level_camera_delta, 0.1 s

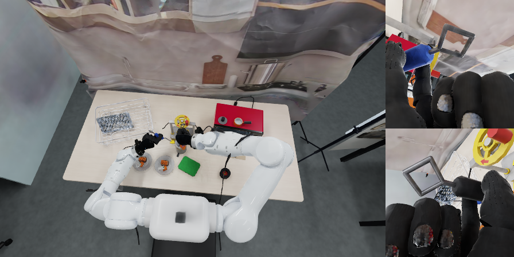R -43 992 493, 5 75 65, 100 2 -9, 16, tips 1 -140 190, 6 -166 183, -4 -127 90, 6 -125 86, 10 -127 69. L -201 1117 530, 43 51 75, 61 -77 18, 18, tips -20 143 189, -16 164 178, -11 134 94, -1 132 79, 10 126 67. Camera 1305, 1 89 46, 100 -1 0

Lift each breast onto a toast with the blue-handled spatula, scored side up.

R488500508510499500485t499499500i500499500l500500500 L500500500500500500482t500501500i500500500r500500500
